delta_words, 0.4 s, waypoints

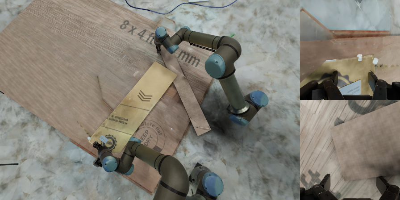R 65 1192 834, -3 95 31, 8 31 -95, 87. L -354 1182 8, -47 82 34, -66 -58 48, 61. Camera 1212, 0 96 28, 100 0 0

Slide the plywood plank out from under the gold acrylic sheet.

R right 24 down 1 away 10 tipnear 1 cw 3 L open 1
